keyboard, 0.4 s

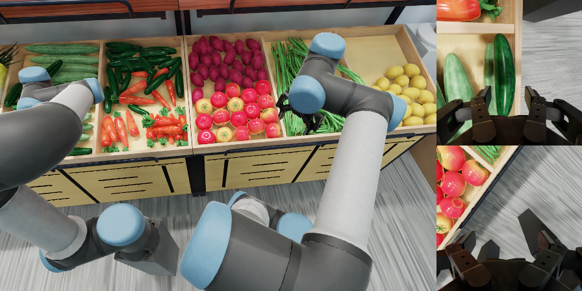R 258 645 481, 0 100 -4, 72 -2 -70, 85. L -561 824 505, -5 96 -26, 9 -25 -96, 47. Camera 1539, 2 85 53, 100 -2 0

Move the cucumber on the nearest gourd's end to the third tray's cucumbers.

L> a1 f22 s3 x1
